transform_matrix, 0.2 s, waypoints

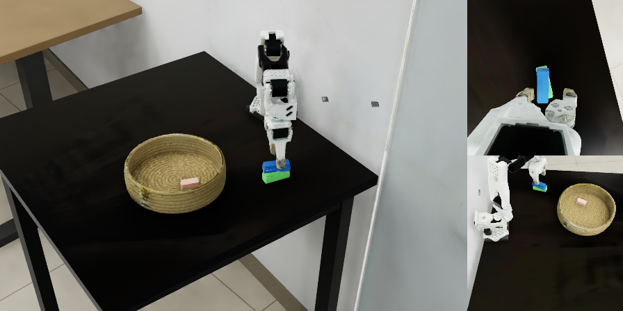R 151 179 58, 0 1 -100, 53 85 1, 40. Camera 909 871 854, -53 -58 -61, -74 68 0
matrix: -0.848 0.531 0.002 0.151 0.531 0.847 0.007 0.179 0.002 0.007 -1.000 0.058; gripper: 0.040

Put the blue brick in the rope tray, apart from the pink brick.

matrix: -0.848 0.530 0.002 0.150 0.530 0.848 0.007 0.179 0.002 0.007 -1.000 0.058; gripper: 0.041
